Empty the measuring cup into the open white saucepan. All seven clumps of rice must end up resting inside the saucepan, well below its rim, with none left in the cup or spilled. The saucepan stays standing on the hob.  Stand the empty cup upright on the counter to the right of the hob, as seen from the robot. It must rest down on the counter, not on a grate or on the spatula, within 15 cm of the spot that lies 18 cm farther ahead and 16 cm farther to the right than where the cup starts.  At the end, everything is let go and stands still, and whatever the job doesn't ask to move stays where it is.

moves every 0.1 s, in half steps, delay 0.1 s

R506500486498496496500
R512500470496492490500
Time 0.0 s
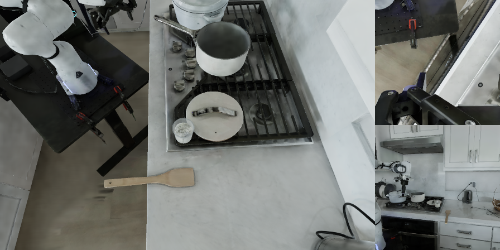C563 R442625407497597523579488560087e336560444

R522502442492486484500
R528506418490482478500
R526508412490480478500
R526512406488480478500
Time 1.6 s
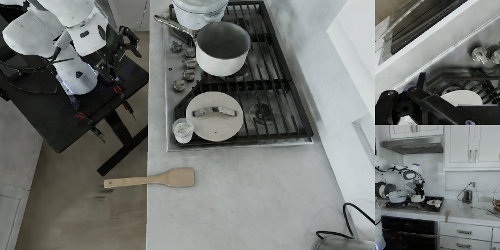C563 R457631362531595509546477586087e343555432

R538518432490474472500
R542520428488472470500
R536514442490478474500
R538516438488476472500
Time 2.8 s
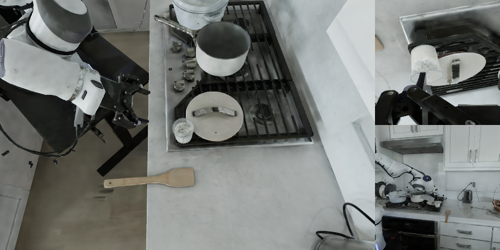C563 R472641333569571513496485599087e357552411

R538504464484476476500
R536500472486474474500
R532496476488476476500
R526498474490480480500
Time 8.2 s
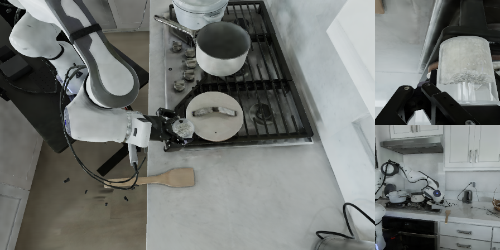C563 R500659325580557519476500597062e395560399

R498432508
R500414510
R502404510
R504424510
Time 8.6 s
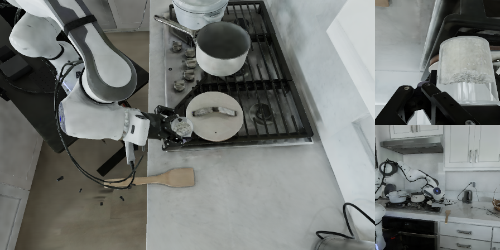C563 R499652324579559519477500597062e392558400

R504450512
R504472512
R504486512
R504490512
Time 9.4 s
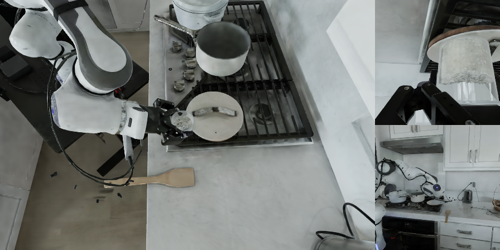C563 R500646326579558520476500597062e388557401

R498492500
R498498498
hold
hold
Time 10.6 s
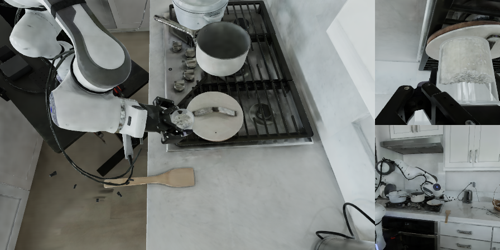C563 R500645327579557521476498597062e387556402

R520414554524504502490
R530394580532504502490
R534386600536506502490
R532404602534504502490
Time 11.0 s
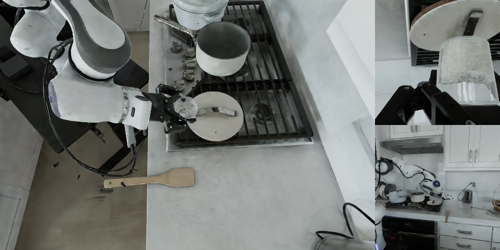C563 R504634336578556528478484596062e382555404

R528424600532504504490
R524444594530504504490
R522458592528504506490
R520466594528504506490
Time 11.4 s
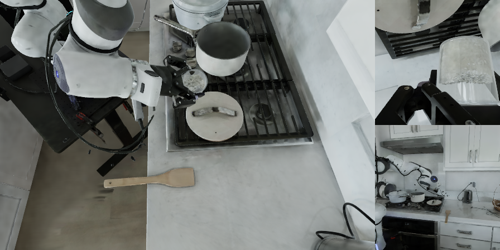C563 R510623350578552535480468593062e377553406

R522468594528504506490
R522472596528506508490
R524472594528506508490
R524474592526506508490
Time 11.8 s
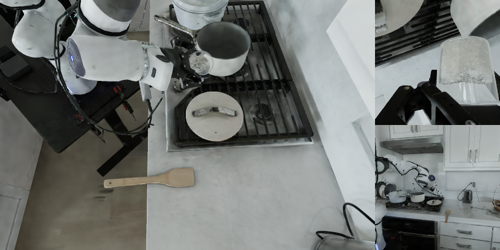C563 R514620364575550542482454587062e375553408

R526478590526508508490
R528482590528510508490
R528484580526510508490
R530488580528512508490
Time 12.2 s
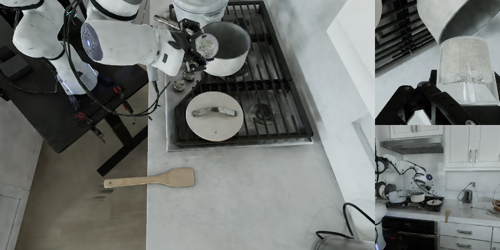C563 R517618377573549548485443581062e374552409

R532488582530512510490
R528490568526512508490
R530494572528512510490
R532496574532514512490
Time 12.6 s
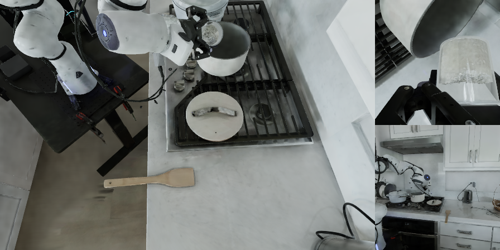C563 R521616391571546554491430571062e375552411

R528500558526512510490
R530504562528512512490
R534508564532514516490
R538512570538514520490
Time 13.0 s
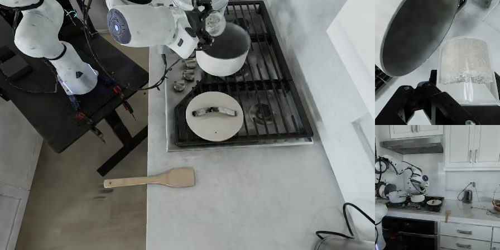C563 R524616402569542559498420559062e376552412

R540514574540514522490
R540516572540514524490
R540514566542514526490
R538512558542514526490
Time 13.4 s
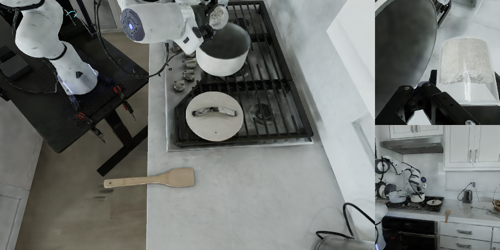C563 R527619414566539564511410543062e380553413

R538510554542514526490
R536508548544514528490
R534506542542514526490
R530502528534512520490
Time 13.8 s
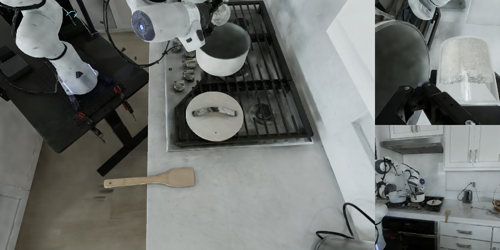C563 R530621422565535568527406523062e383553414

R528500522532512518490
R526498520532510518490
R526498520530510518490
R526500518532512520490
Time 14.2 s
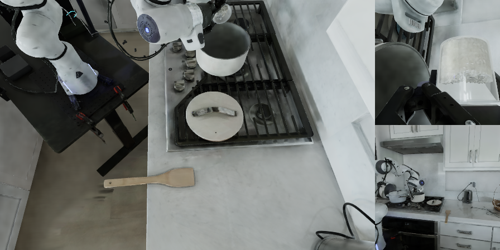C563 R531622425564532570537407509062e385554414

R526500518534512522490
R522500516532512520490
R522498514536512522490
R522498512540514524490
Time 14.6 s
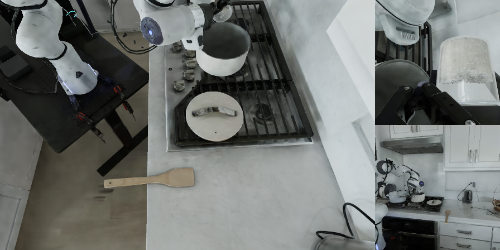C563 R532622428564530571546411496062e387554415

R520496508544516528490
R518498504544516530490
R516496502546516532490
R514496498546516532490
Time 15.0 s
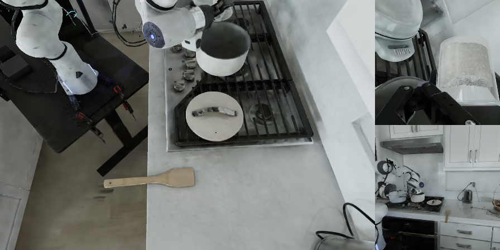C563 R533623429565525572559423475062e388555415

R512496496546514530490
R510496494546514530490
R510498494540512526490
R510502494534512522490
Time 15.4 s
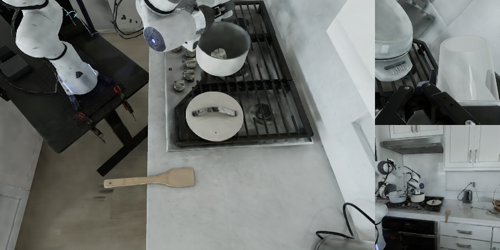C563 R534622429565521573567440457062e389555414

R508504496524508514490
R508504496516506508490
R506504496510504504490
R506504496508504502490
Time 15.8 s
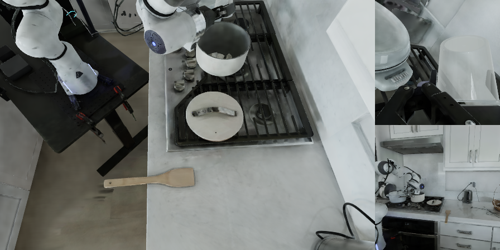C563 R534622429565519573570446452062e390555414

R506502496508504502490
R506502496508504502490
R506504496506504502490
R504504498
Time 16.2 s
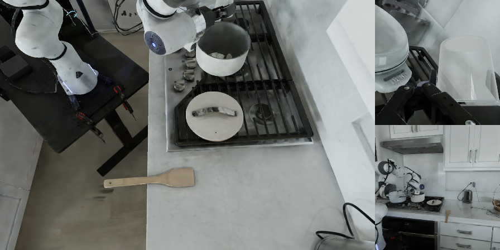C563 R535622429566518573569448450062e390555414

hold
hold
hold
hold
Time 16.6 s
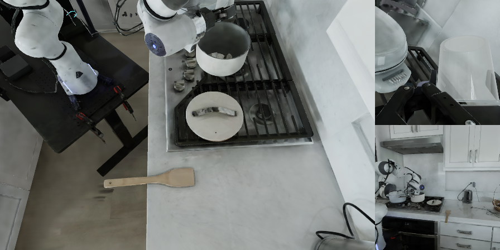C563 R535622429567518572569449449062e390555414

hold
R496492482492498496490
R492486462484496494490
R486480436476494492490
R482476416468490488490
R478472408464488488490
R478478404462488486490
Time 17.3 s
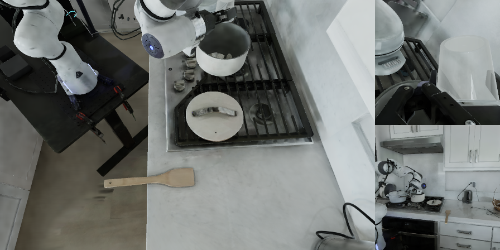C563 R534620418566523571568442456062e389555412

R478482406462488486490
R480488408462486486490
R484494434470488490490
R486498432468488490490
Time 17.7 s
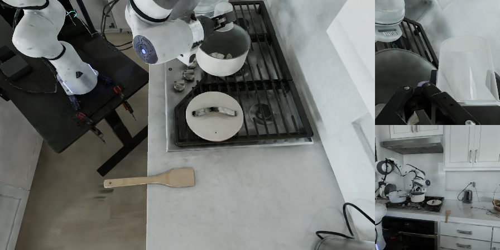C563 R531617404565530570566432467062e388555410

R486502426466488490490
R486504414462486490490
R490504428470488492490
R492508424468488492490
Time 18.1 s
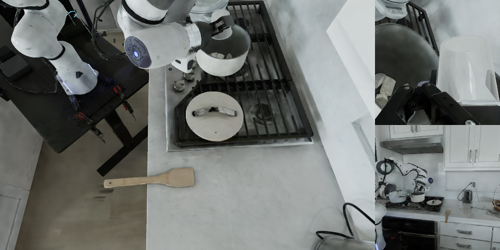C563 R528616393564536567564426479062e388555408

R492514420466488492490
R490516410462486490490
R494514428470488492490
R494516422468488492490
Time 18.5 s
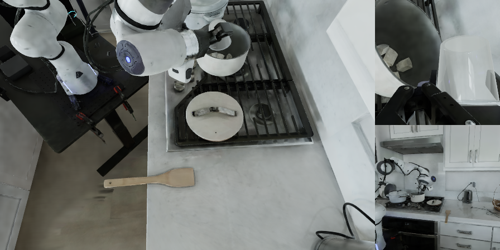C563 R526617382564542564561421491062e389556406

R492518418466486492490
R490520408462486492490
R494516426468488494490
R492518422468488494490
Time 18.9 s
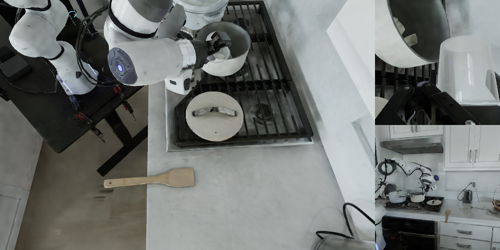C563 R524619370564547560557418503062e391557404

R492520418466486492490
R490522406462484492490
R492520424468486494490
R492522420468488494490
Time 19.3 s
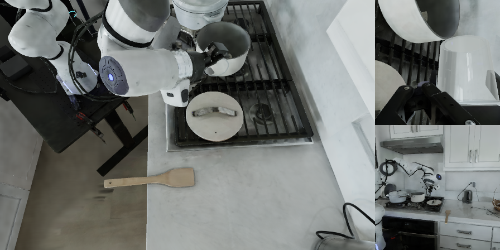C563 R522621359565552556553417515062e393558402

R492524418464486494490
R490526408460486492490
R492520424468488496490
R492522420466488494490
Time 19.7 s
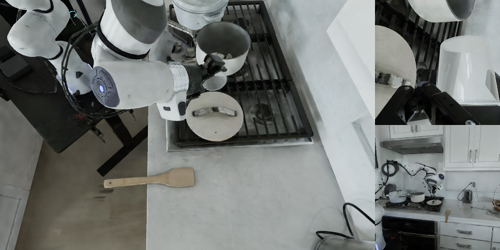C563 R520623348565556551549417527062e395560399

R492526416464486494490
R490528404460486494490
R492524422466488496490
R494526418466488496490
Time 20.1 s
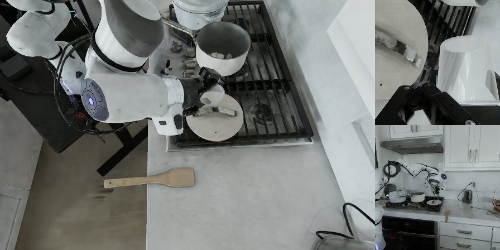C563 R518626337566559546545420539062e397562396

R494528414462488494490
R492530402458488494490
R494526418464490496490
R496528412464490496490
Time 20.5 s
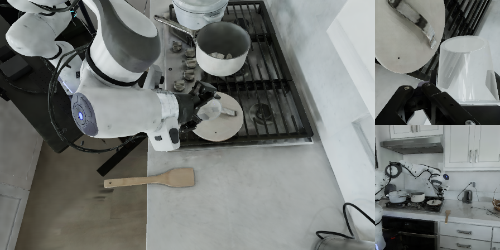C563 R516629327567562541540423551062e399564393

R496530408460490494490
R496534396456490494490
R498528416464492496490
R498530414464490494490
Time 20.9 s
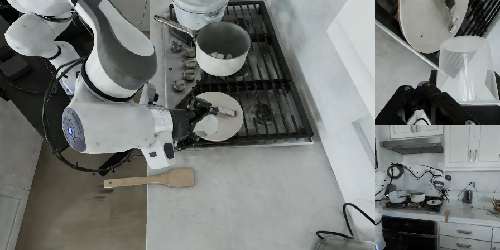C563 R514632317568564536536429560062e401566390

R500530408462490494490
R498532396458490492490
R502526416464492494490
R504528414464492492490
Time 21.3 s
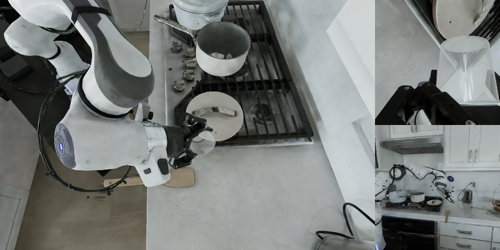C563 R511638305569567529531437572062e403569386

R506528410462490490490
R506532400460490488490
R506526418466492490490
R506532416466492490490
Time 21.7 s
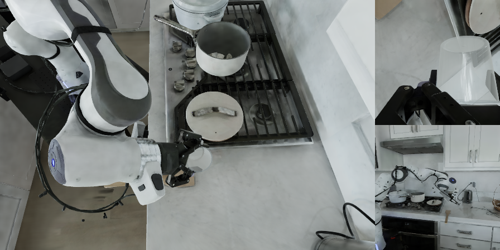C563 R509641295570567523526445579062e405572383

R506534414462492490490
R506538404458490490490
R508530424466492492490
R508536422462492492490
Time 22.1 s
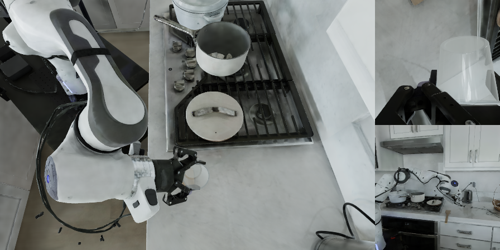C563 R508647285573566517521455586062e406576378

R508540418458490490490
R508540422458490490490
R506550424454488488490
R506554428452488488490
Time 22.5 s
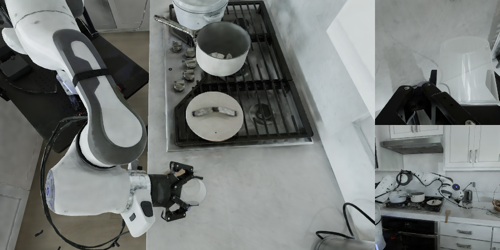C563 R506654275576564509515468594062e408581374

R508546440456490490490
R510544452458490490490
R512538462460492492490
R512534468462492492490
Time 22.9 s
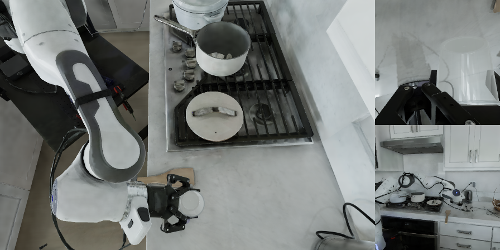C563 R506661269579561503510481598062e408584371

R508526476468494496490
R506522482474496498490
R504518486478496498490
R502518488480498500490
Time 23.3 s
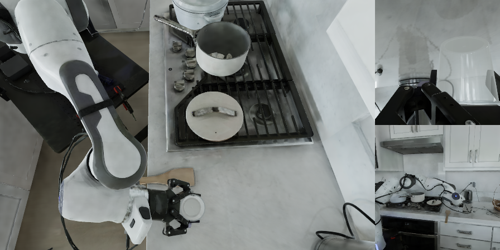C563 R507665267581558499507491599062e409586369

R502520490482498500490
R500518492484498500490
R500518492486498502490
R500518492486500502490
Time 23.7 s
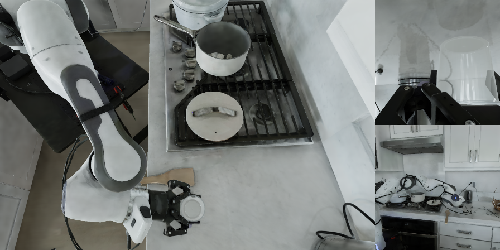C563 R507668266582557498506494600062e409587369

R500512492488500502490
R502508492488500502490
R502504494488500502490
R502502492488500502490
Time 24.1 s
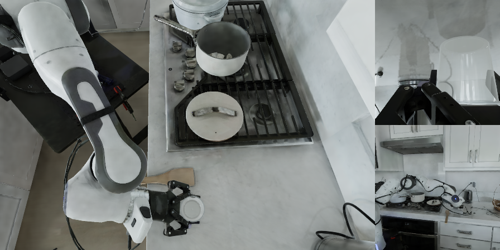C563 R507669266582557498506495600062e409588368

R502502492488500502490
R502502492488500502490
R502502496490500502490
R500502498494500502490
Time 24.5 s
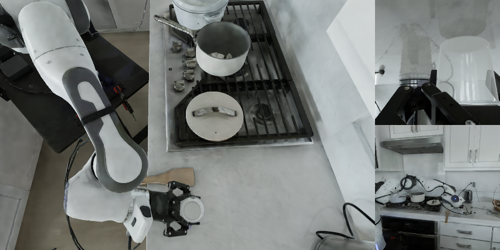C563 R507669265582557496506498600062e409588368

hold
hold
hold
hold
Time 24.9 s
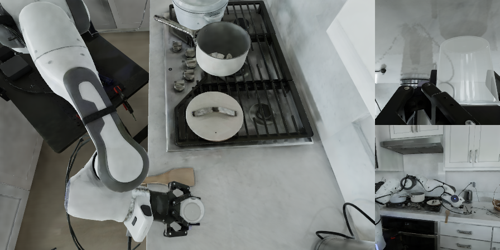C563 R507670265582557495506500600062e409588368

hold
hold
hold
hold
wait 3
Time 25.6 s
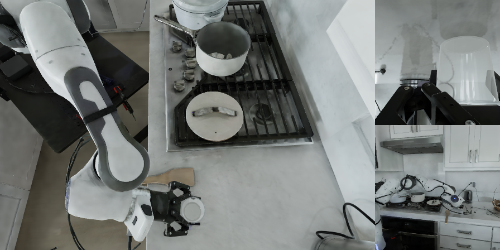C563 R507670265582557495506500600062e410588369

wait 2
R500504502
R500510502
R500510502
R502514500
R502518500
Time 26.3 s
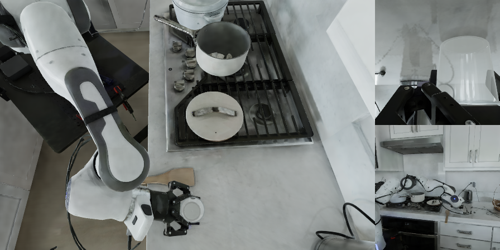C563 R507671266581558495507499600062e410588369

R504518498
R504520498
R504524496
R504526496
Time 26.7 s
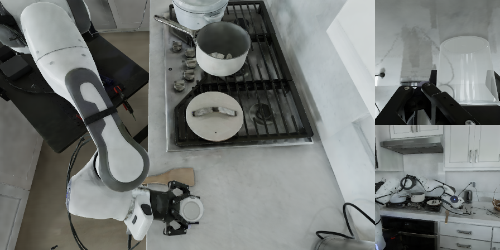C563 R506671266582558495507499600062e410588369

R504532496
R504538496
R504540496
R500500500500500500490
